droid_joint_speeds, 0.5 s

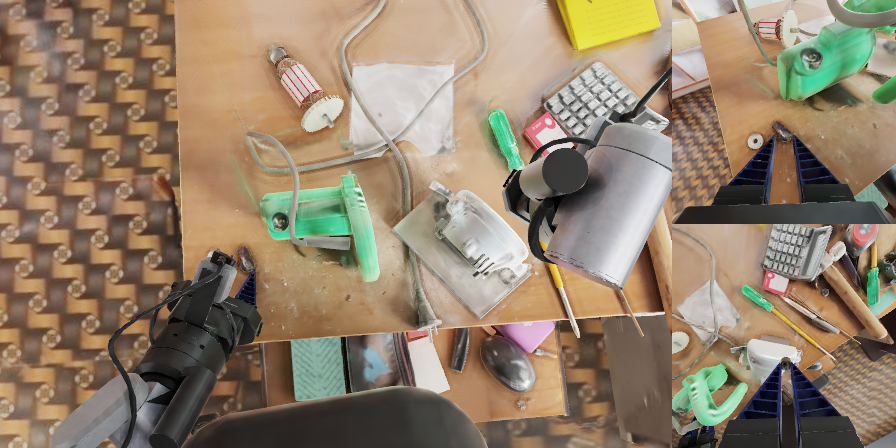R joints -24 -72 19 -135 -64 97 7, 284 -303 168, 18 -13 -98, -67 -75 -3, 14. L joints 0 40 -50 -118 -15 39 48, 300 70 18, 65 -41 -64, -53 -85 0, 28. Camera 172 -39 1012, 17 -3 -99, -17 -99 0

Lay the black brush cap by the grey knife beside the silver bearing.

[-0.60, 0.12, 0.42, -0.06, -0.12, 0.10, -0.03, 1.00, 0.10, 0.30, 0.05, -0.32, 0.11, 0.03, 0.01, 0.72]
